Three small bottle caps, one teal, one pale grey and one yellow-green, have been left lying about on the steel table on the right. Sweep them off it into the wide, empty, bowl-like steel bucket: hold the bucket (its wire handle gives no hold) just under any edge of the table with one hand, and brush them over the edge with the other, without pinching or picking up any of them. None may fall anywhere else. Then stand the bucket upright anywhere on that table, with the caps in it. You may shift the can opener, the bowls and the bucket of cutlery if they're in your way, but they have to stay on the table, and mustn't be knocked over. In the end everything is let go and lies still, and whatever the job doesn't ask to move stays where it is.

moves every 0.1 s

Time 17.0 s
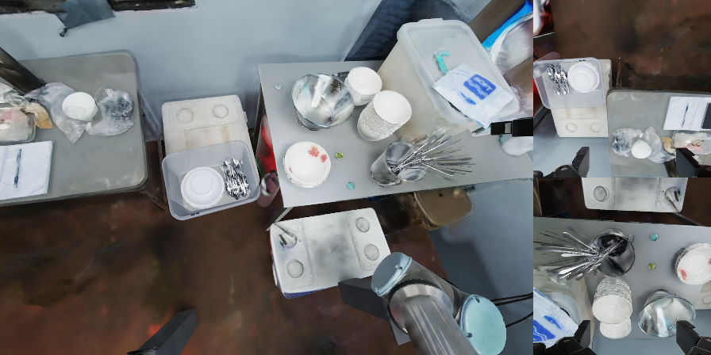C569 R624580310490589545402500480088 L400582262491589544402501479088

L508503506500500500463
L517506511500499499463
L535512524499498498463
L551519535499498497490
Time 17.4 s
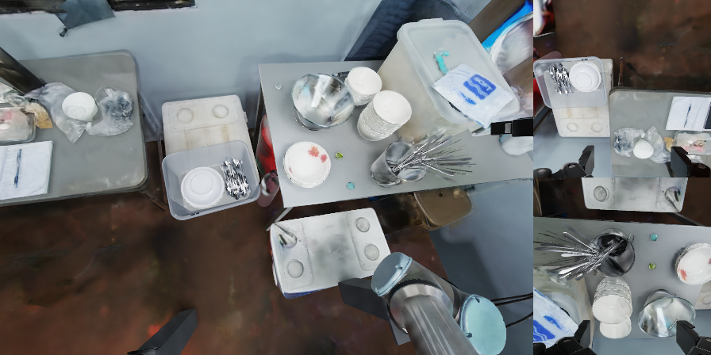C569 R624580310490589545402500480088 L404583265491590544402501478072

L567524545498497495471
L578529552498496494486
L585532557497495493500
L589534559497494492500
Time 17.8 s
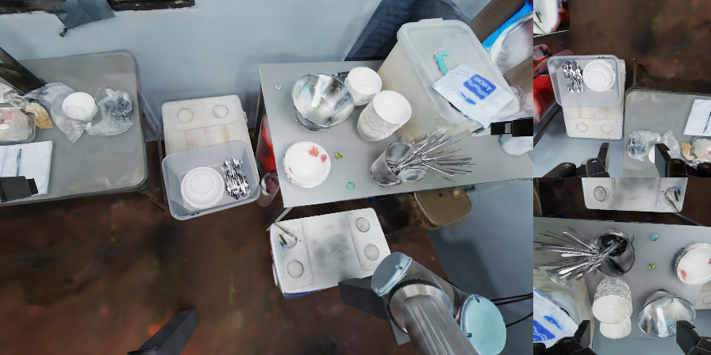C569 R624580310490589545402500480088 L421590277494591542403505475050

L591535560497494491500
L592534560497493490500
L593533561497493489500
L593533561496493489500
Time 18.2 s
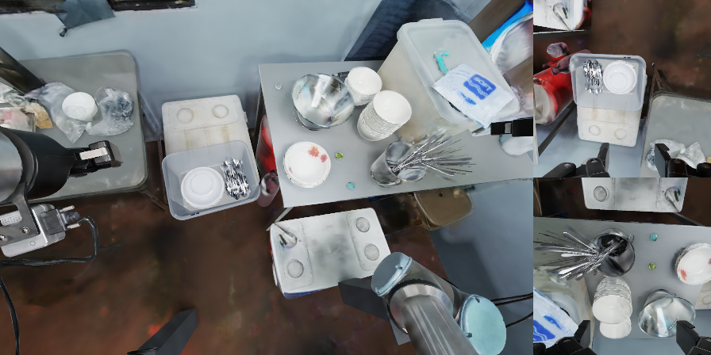C569 R624580310490589545402500480088 L443598291499592539406512469050

L593533561496492488500
L593533561496492488500
L593533561495492487500
L593533561495491487500
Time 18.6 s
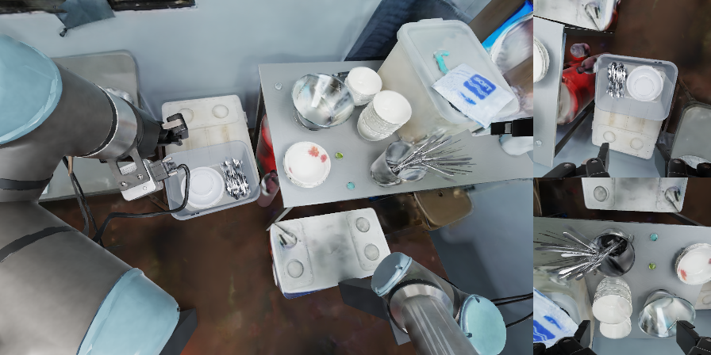C569 R624580310490589545402500480088 L465606306506593536410520462050

L594533561495491487500
L594532561495491486500
L594532561495491486500
L594532561495491486500
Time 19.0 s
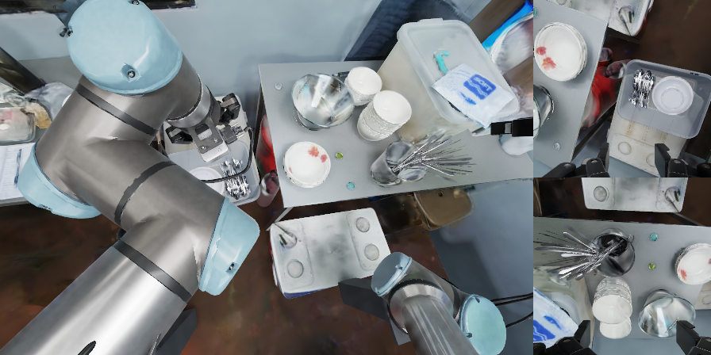C569 R624580310490589545402500480088 L487613320514594533415528455050

L593532561495491486500
L593532562495490486500
L593533562495490486500
L593534561495491486500
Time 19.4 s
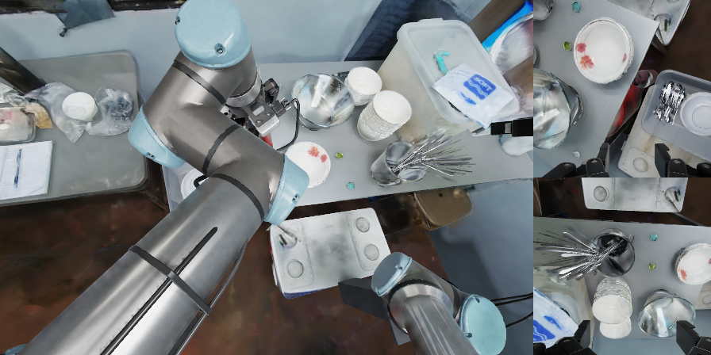C569 R624580310490589545402500480088 L510621335522593530423535447050

L592537561496491487500
L591539560496492488500
L584544556497494491500
L577549553498496493500
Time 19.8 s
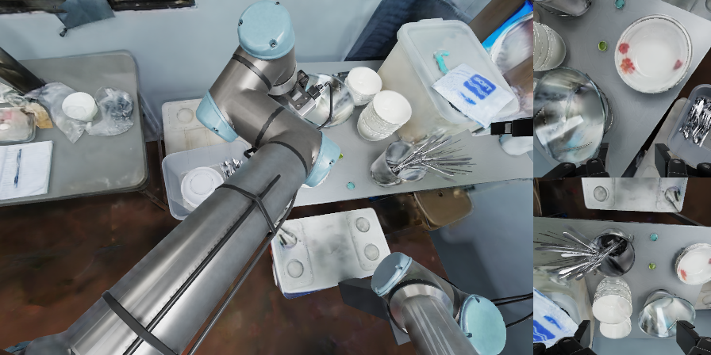C569 R624580310490589545402500480088 L531630349529591529431541441050

L560547542499497496500
L546544532
L529532520
L518521512
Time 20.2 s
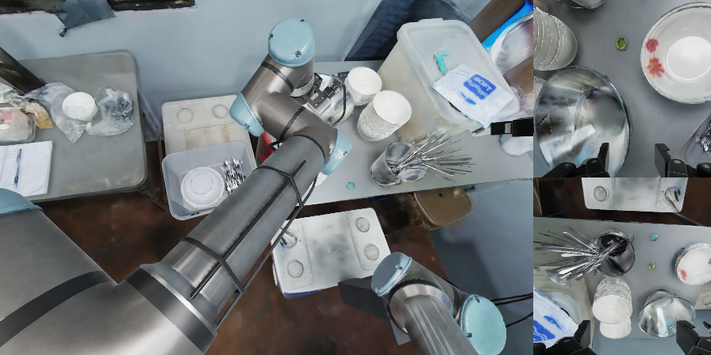C569 R624580310490589545402500480088 L543640358531591529433542439050

L510512506
L505506503
L503503501
L502501501
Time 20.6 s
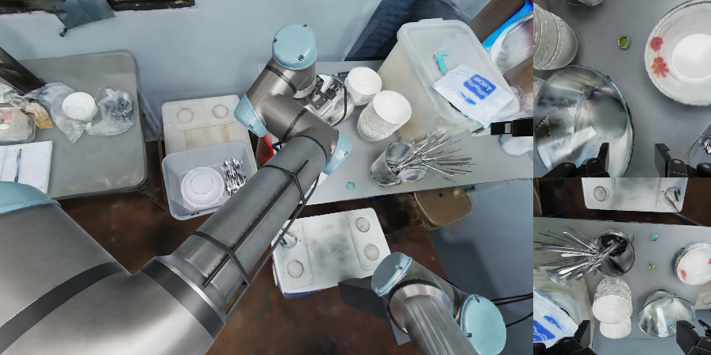C569 R624580310490589545402500480088 L545642359531591529433542439050

hold
hold
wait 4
L501510503
L504520507
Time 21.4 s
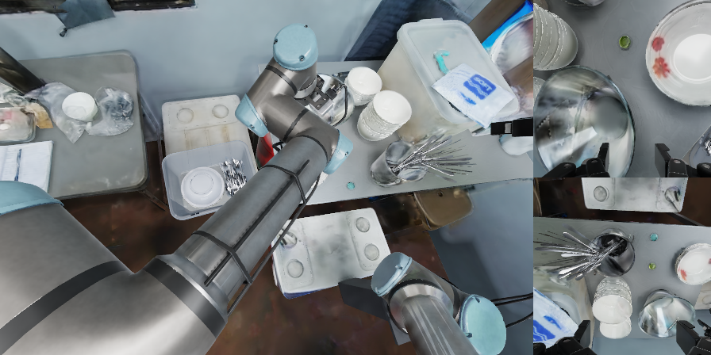C569 R624580310490589545402500480088 L545643359531591529433542439050

L508539513
L512553519
L514555519500500500460
L514552518500500500460
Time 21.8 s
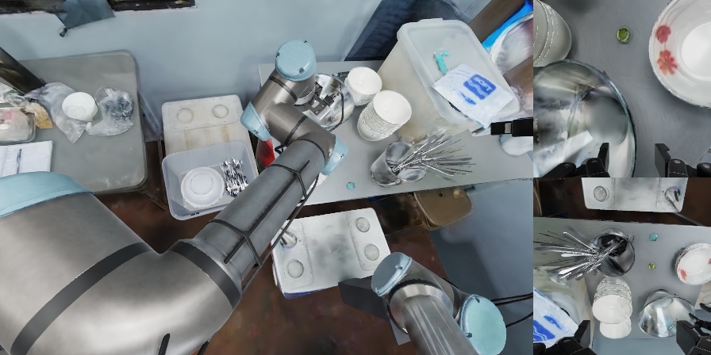C569 R624580310490589545402500480088 L548654363531591529433542439050

L510538513500500500460
L506526509
L503515505500500500460
L502508503500500500473
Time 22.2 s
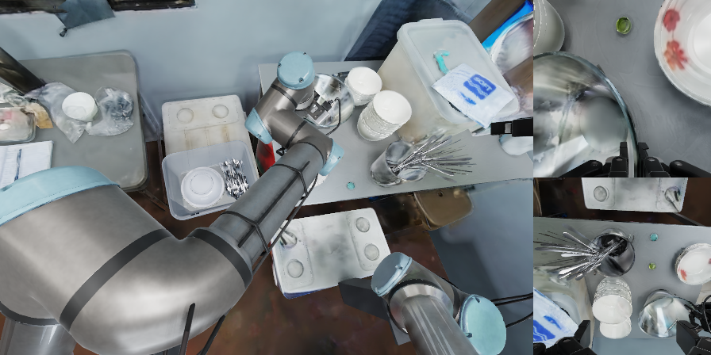C569 R624580310490589545402500480088 L550661365531591529433542439011

L501504502500500500487
L500502501500500500490
L500500501500500500494
L499500500500500500495
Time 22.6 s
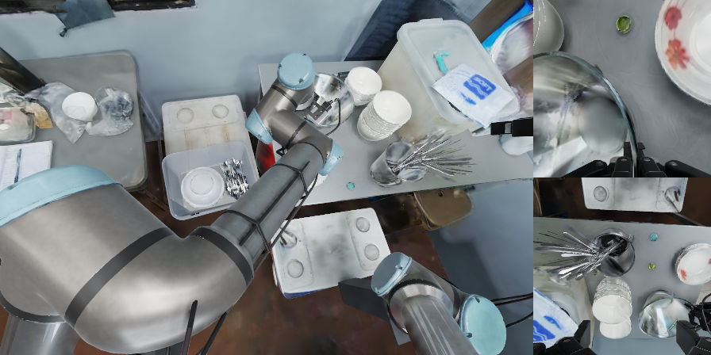C569 R624580310490589545402500480088 L550662366531591529433542439006

L499500500500500500495
L496489499
L493478498
L476471496
L461464494
R496509503499501500500 L436472490
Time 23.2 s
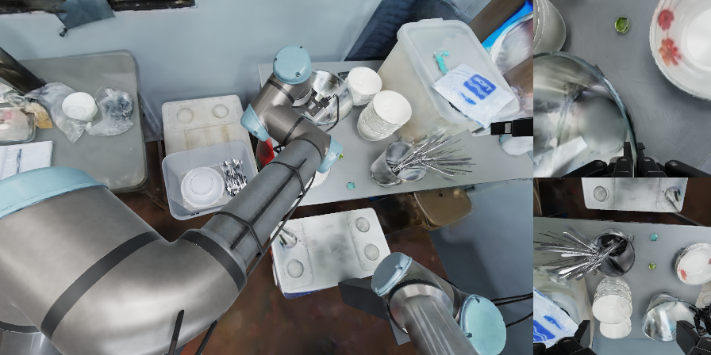C569 R624580310490589545402499480088 L546657365531591528433542439006

R492518507499503500500 L416480487
R482538514497506501500 L400489484
R474554521496509501500 L391494483
R465571527493514502500 L386498481
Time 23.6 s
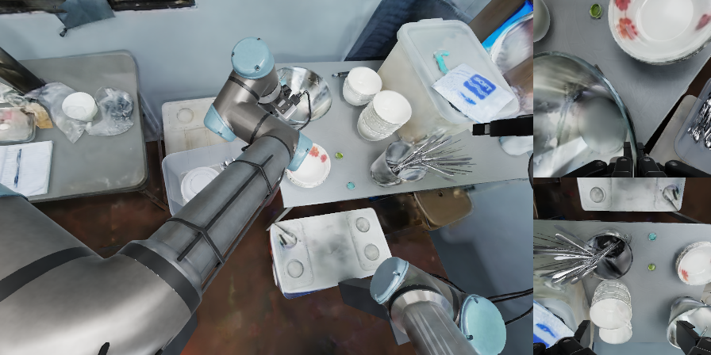C569 R620588313492589544401499484088 L523654362531591528433542439006

R459582531492518503500 L383500481
R455590533490522503500 L386514481
R453594534489525503500 L390527482
R452596534487528504500 L403550485
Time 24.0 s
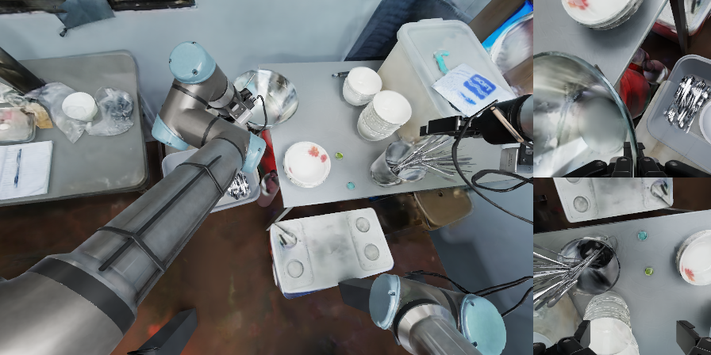C569 R610608322496593537400495501088 L496657358531591528433542439006

R452597534486530504500 L415568487
R453598534485532504500 L429584489
R455599534484534504500 L438596491
R457601534483535505500 L454600493
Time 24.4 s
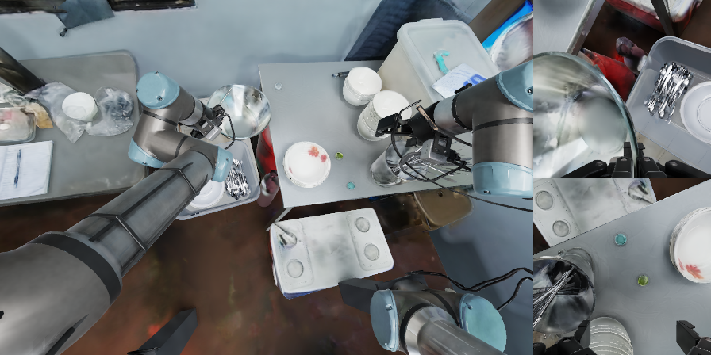C569 R599632330501597526404493528088 L478676356531591529433542439006

R460601534483537505500 L467600495
R464603533482537505500 L488590498
R467604533482538505500 L505579501
R473602530484534504500 L529556505
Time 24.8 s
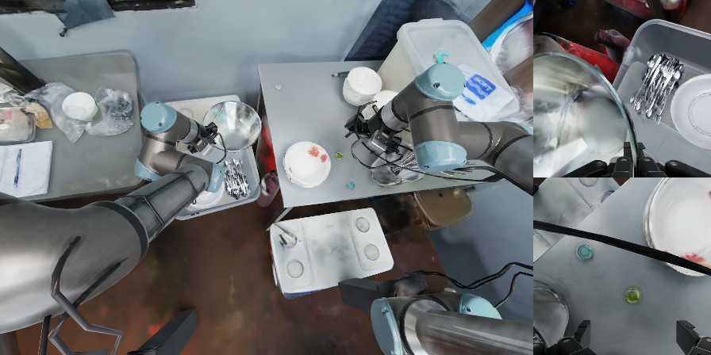C569 R590656338502599511418495557088 L473698355531591528433542439006

R477599527486531504500 L549535508
R484584521490522503500 L556518510
R489569515494514502500 L556508509
R494547509496508501500 L541502507
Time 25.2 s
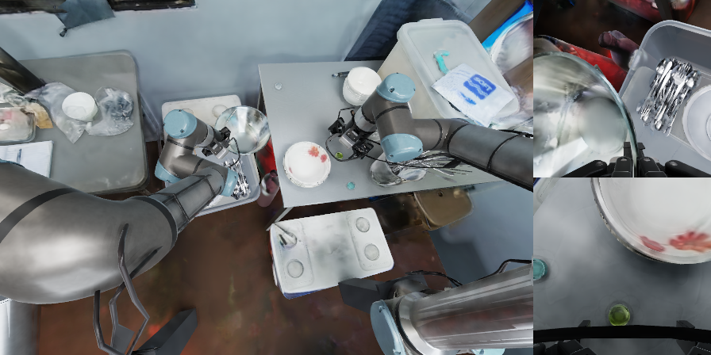C569 R586677344500600501431499572088 L484705357531591529433542439006

R496529506498504500500 L527500504
R498515503 L515499502
R499507502 L508499501
R500503501 L505499501
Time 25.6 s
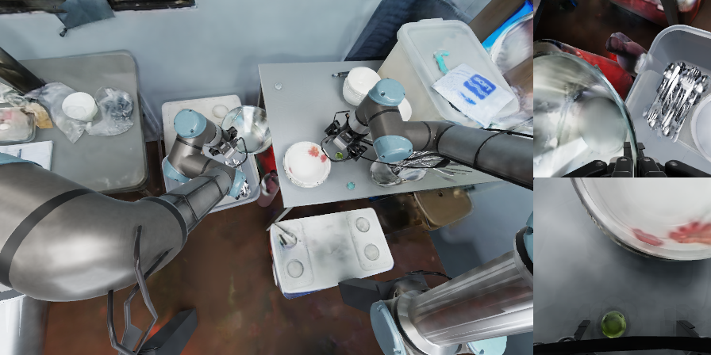C569 R585682345500600500433500574088 L489705358531591529433542439006

L503499501
L502499500
hold
hold
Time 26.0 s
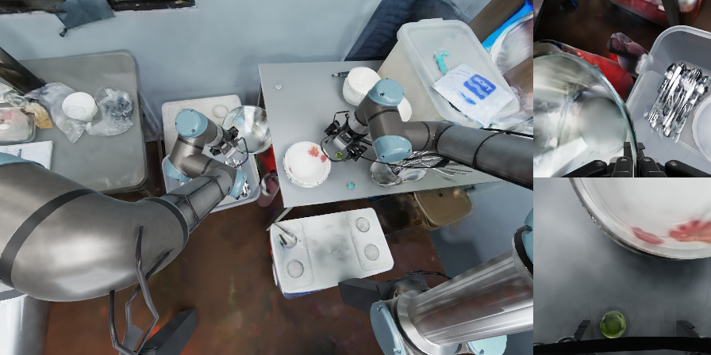C569 R586682345500600500433500574088 L490705358531591529433542439006

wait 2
R499503499
R499507498
R499510498
R499512497
R497510500
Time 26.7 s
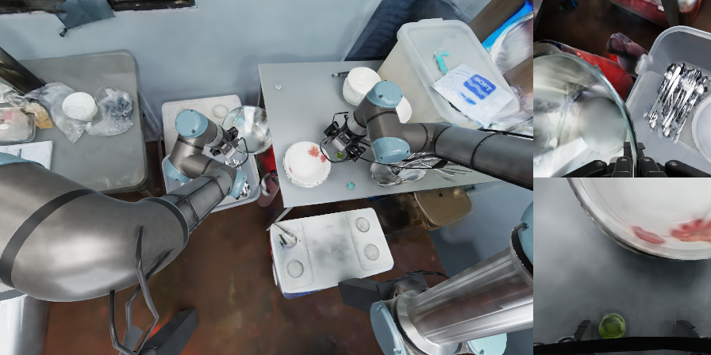C569 R585684345500600500433500574088 L490705358531591528433542439006

R495507502
R487504512
R480502521
R468501534
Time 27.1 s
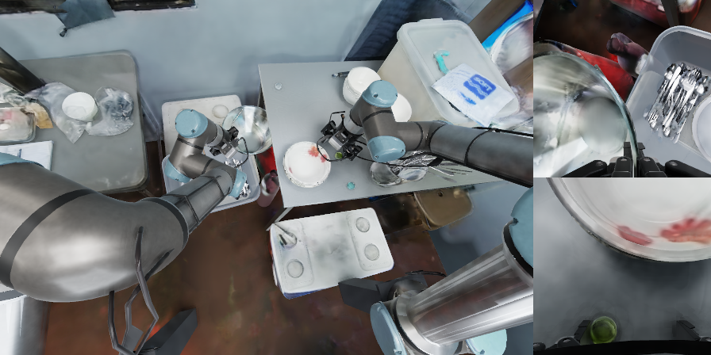C569 R583685347500600500433500574088 L490705358531591529433542439006

R458501544500499500500
R455501541500485500500
R455501535500471500500
R455501525500457500500
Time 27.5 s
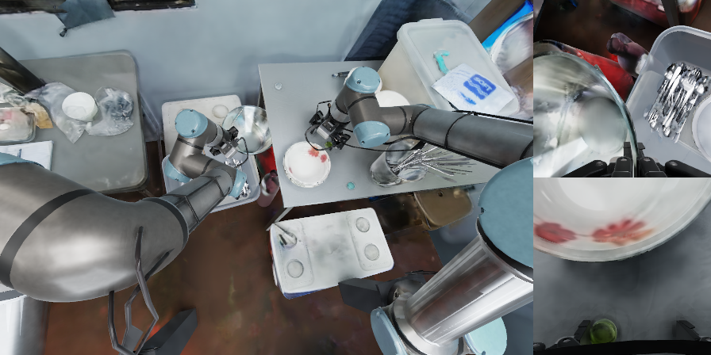C569 R573685357500600500426500567088 L490705358531591529433542439006

R456501518500448500500
R447500515500455500500
R439500516499464500500
R430500517499477500500
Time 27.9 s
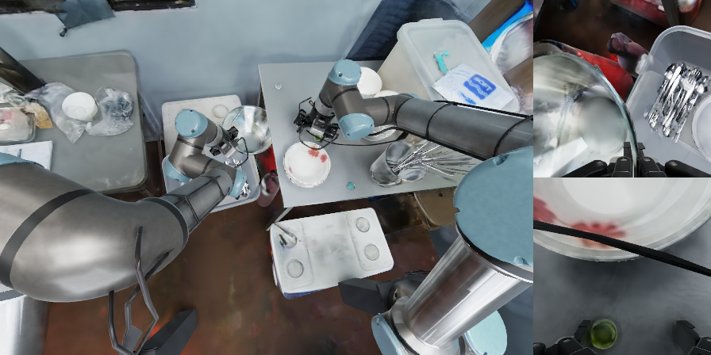C569 R561685362500600500406500535088 L490705358531591529433542439006

R423501519499487500500
R419501520500493500500
R417501521500497500500
R417501521
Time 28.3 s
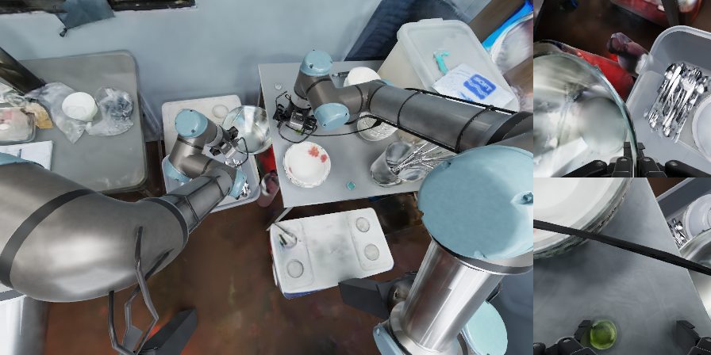C569 R542685367500600500404500527088 L490705358531591529433542439006

R417501521
R420501520
R423501519
R433501516
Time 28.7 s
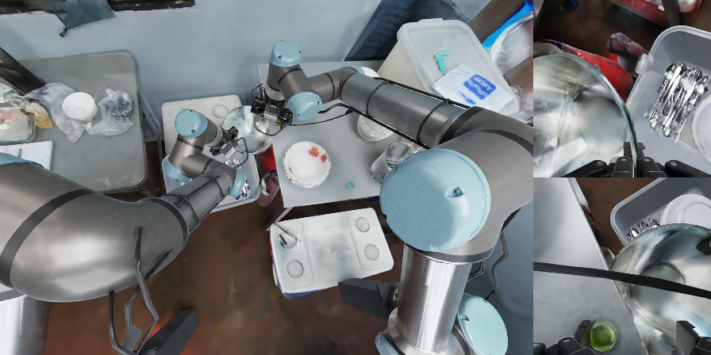C569 R522685372500600500404500527088 L490705358531591529433542439006

R442501514
R458500509
R471498506
R491485499499505500500 L498500511
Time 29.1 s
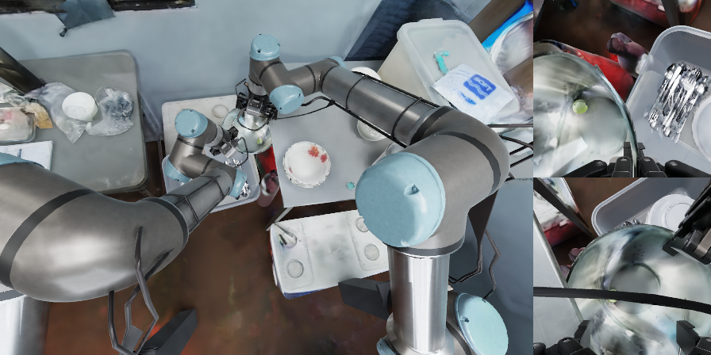C569 R511685375500600500404500527088 L490705358531591529433542439006

R507472493499510500500 L496500521
R531461482499517500500 L493500539
R551450473500522500500 L490500554
R569450464500526500500 L490499556
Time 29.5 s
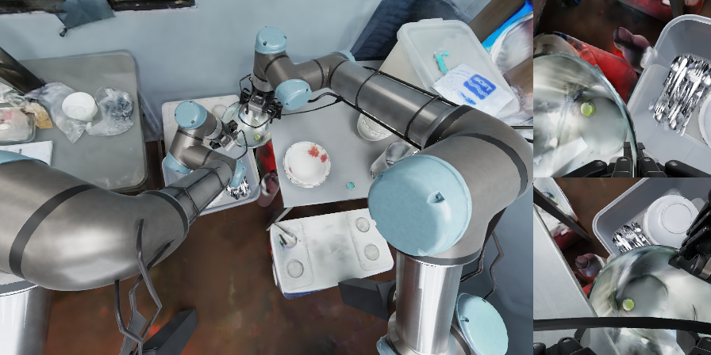C569 R516677372500600500408500538088 L489704366531591529433542439006

R580451459500529500500 L490499553
R587457454500531500500 L493500538
R591462451500532500500 L495500524
R594470448500533500500 L497501512
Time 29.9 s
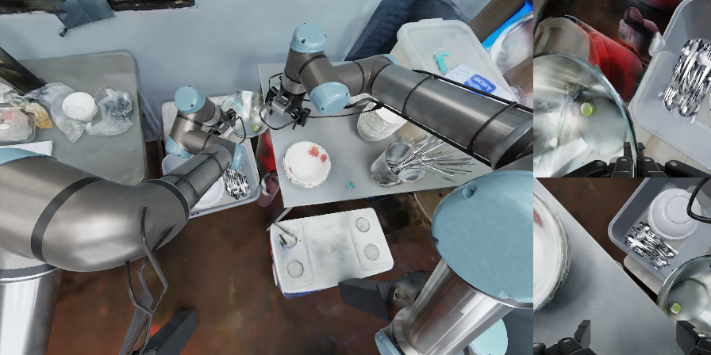C569 R536666362500600500420500560088 L487704376531591529433542439006

R595476446500534500500 L498501506
R595486443500535500500 L499502502
R594494440500536500500 L499502501
R591506437500535500500
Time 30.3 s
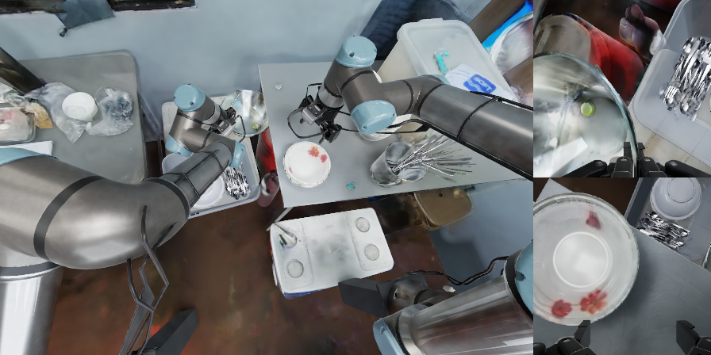C569 R559662348500600500440501580088 L487704378531591529433542439006

R589515435500535500500
R584527433500533500500
R580536432500531500500
R571543434500525500500
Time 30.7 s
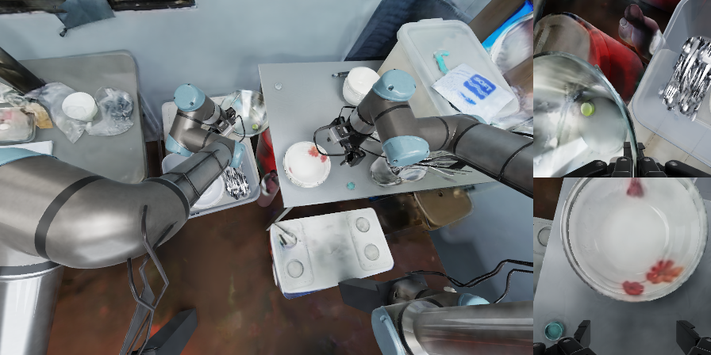C569 R580667333500600500465501594088 L487704378531591529433542439006

R564548437500520500500
R549544448500513500500
R537539459500508500500
R524527472500504500500
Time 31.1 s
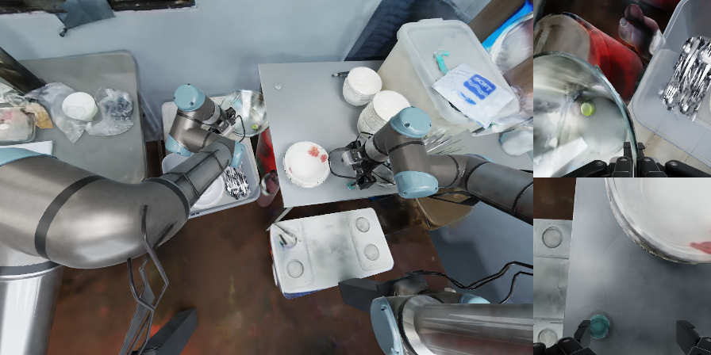C569 R593678320500600499477501597088 L487704378531591529433542439006

R514517483
R507509491
R504505495
R502502498
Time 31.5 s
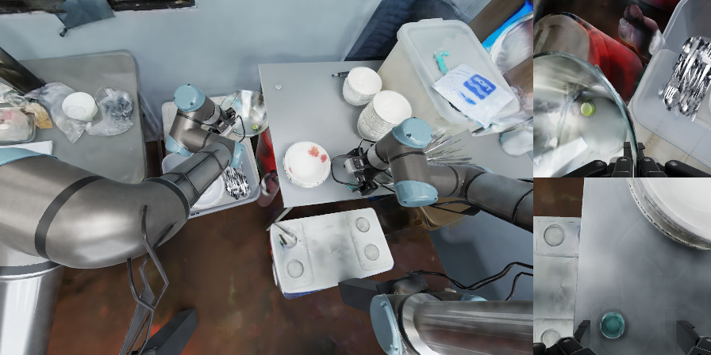C569 R595681317500600500478500598088 L487704377531591528433542439006

R501501499
hold
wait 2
R499505500
R499510501
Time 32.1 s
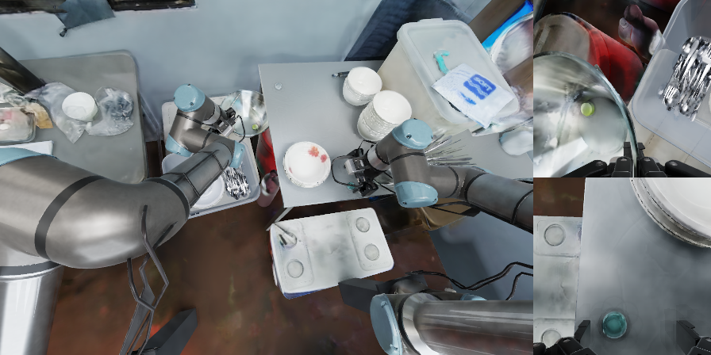C569 R595682317500600500478500598088 L487704377531591529433542439006

R499512501
R499513500
R499510503
R499507505
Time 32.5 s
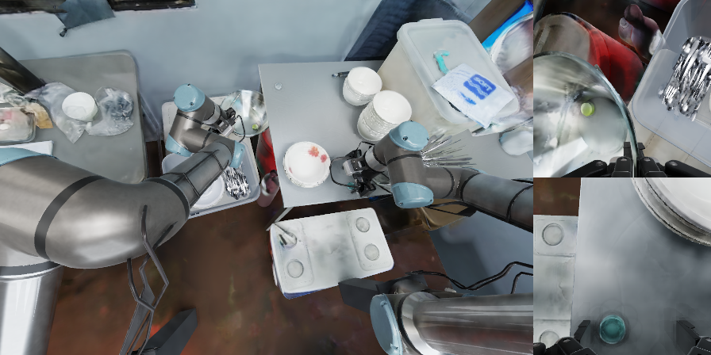C569 R595684317500600500478501598088 L487704377531591529433542439006

R496504517
R493502529
R489501547
R486501561
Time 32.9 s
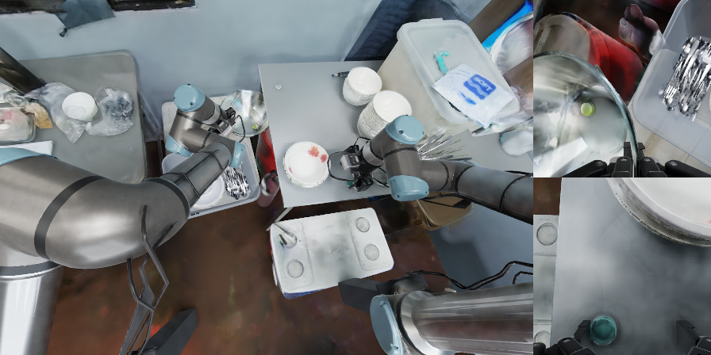C569 R594685323500600500478500598088 L487704377531591529433542439006

R483501571
R482501578
R480501581500498500500
R479500582500495500500
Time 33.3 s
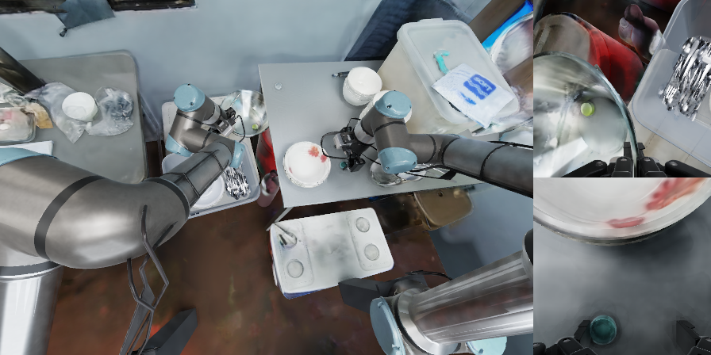C569 R590685341500600500478500598088 L487704377531591529433542439006

R477500570500481500500
R475500559500467500500
R472501546500455500500
R470501537500447500500
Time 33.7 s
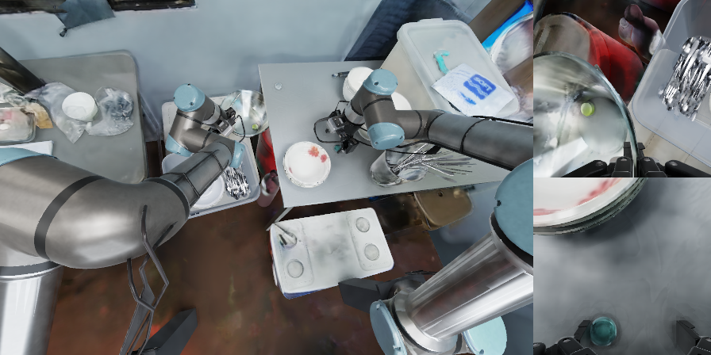C569 R585685356500600500456500590088 L487704377531591529433542439006

R466501530500443500500
R463501525500441500500
R453501526500451500500
R443501529500461500500
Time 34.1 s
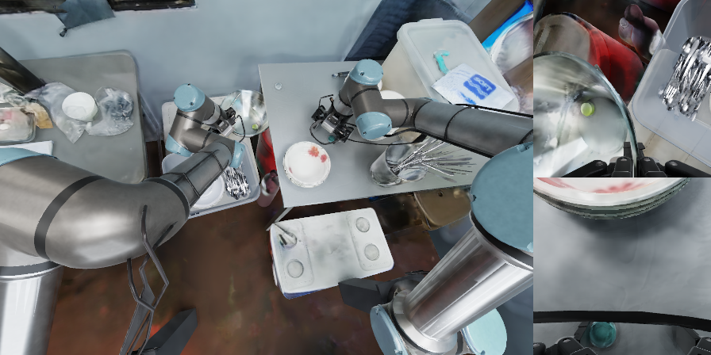C569 R576685363500600500421500561088 L487704377531591529433542439006

R434500532500475500500
R428500535500485500500
R425500537500492500500
R423501538500496500500
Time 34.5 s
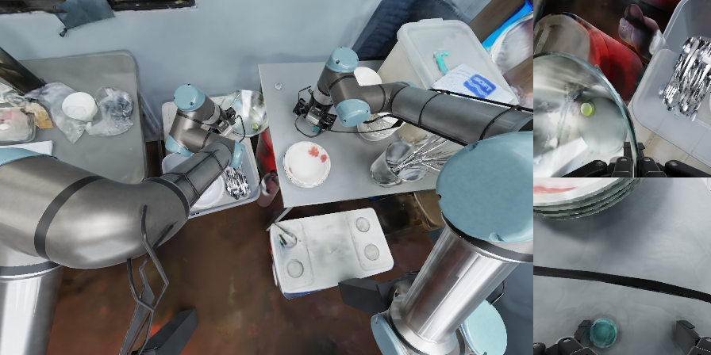C569 R560685372500600500412500547088 L487704377531591529433542439006

R422501538
R422501538
R422501538
R422501538
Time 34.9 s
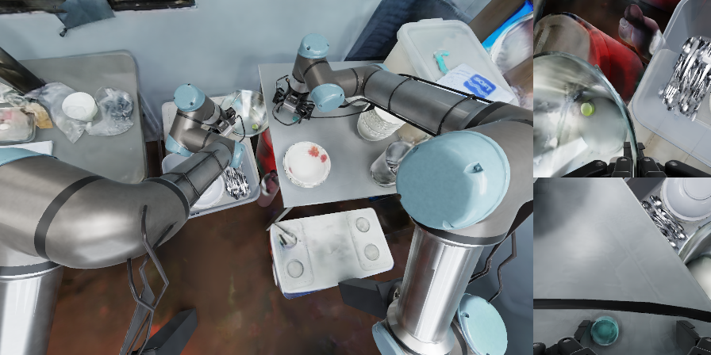C569 R541685382500600500411500546088 L487704377531591529433542439006

R423501537
R424501537
R427501535
R430501534
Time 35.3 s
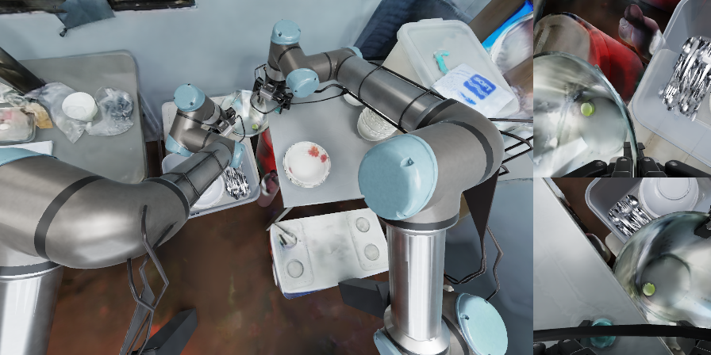C569 R523685391500600500411500546088 L487704377531591529433542439006

R439501529
R447501524
R461500517
R473499512
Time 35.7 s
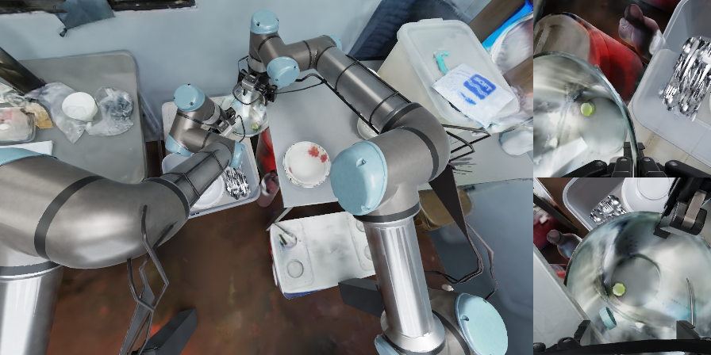C569 R510685398500600500411500546088 L487704377531591529433542439006

R487490509499494500500
R499481508499487500500
R511481512499476500500
R521484515500467500500
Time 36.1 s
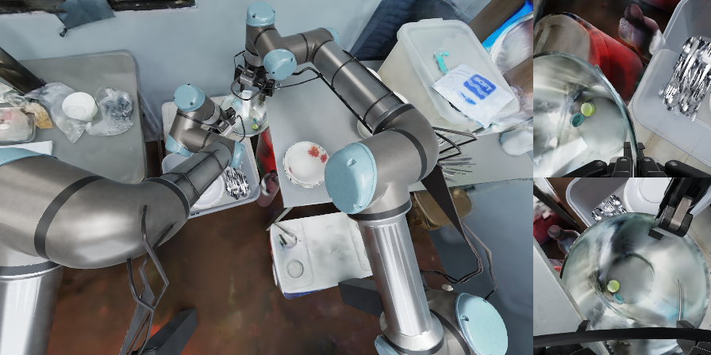C569 R509682400500600500407500537088 L487704377531591529433542439006

R529491519500459500500
R533496521500453500500
R534496522500450500500
R534498522500448500500
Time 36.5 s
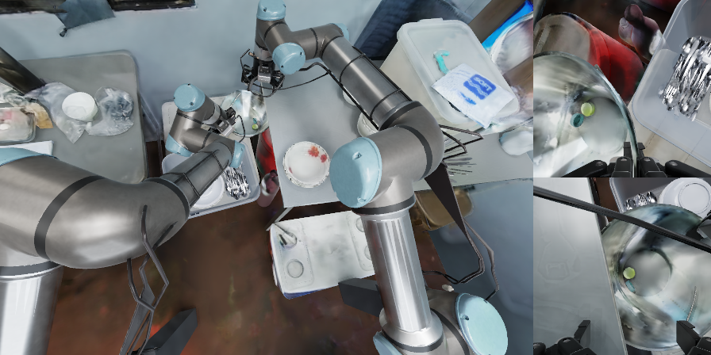C569 R517681405500600500400500501088 L487704377531591529433542439006

R535497523500447500500
R536498523500448500500
R534502521500459500500
R531507519500470500500
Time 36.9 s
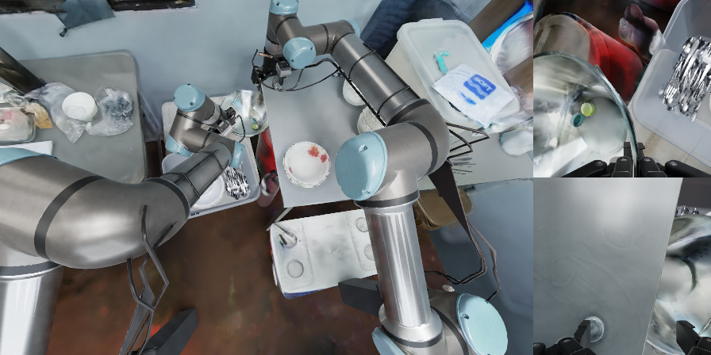C569 R525680410500600500408500461088 L487704377531591529433542439006

R522507514500481500500
R514506510500490500500
R507504506500495500500
R503503503
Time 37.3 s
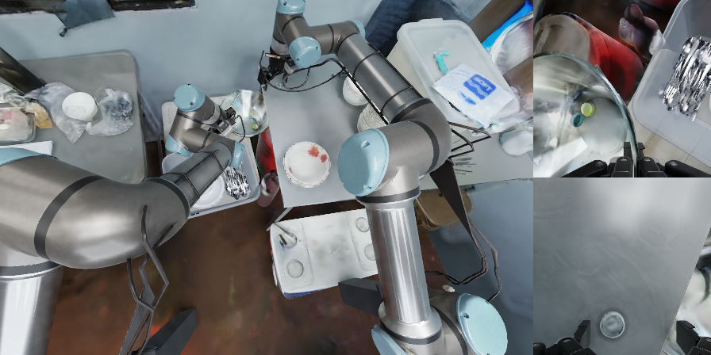C569 R529681413500600500413500450088 L487704377531591529433542439006

R501502501
hold
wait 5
R500505500
R500510499
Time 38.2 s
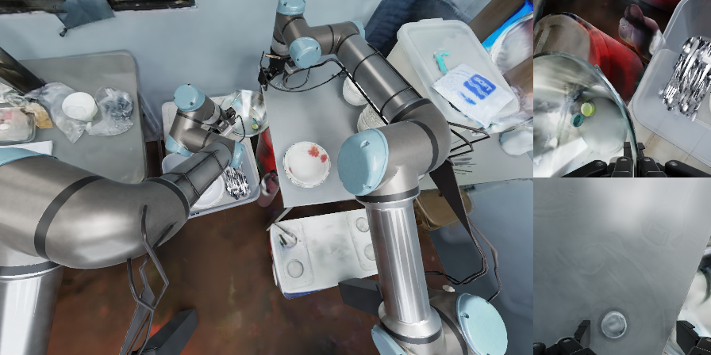C569 R529682413500600500414500450088 L487704378531591529433542439006

R500513499
R500514499
R498511497
R495507496
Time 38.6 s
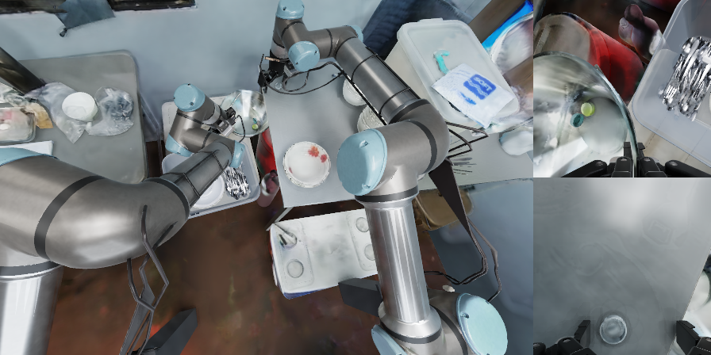C569 R529685413500600500414500450088 L487704378531591529433542439006

R486504491
R478502486
R465501479
R455501473
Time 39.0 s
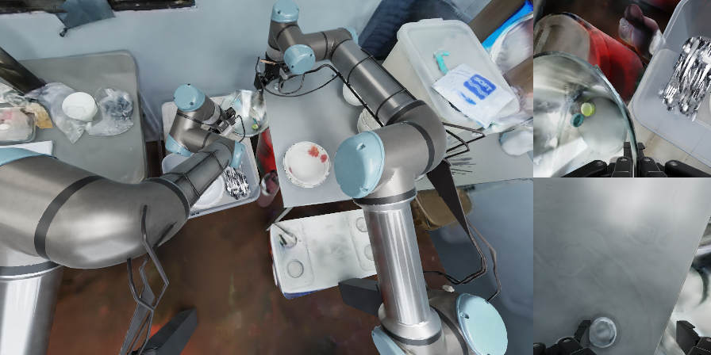C569 R525686410500600500414500450088 L487704378531591529433542439006

R449500469
R446499467
R451499470
R457498473
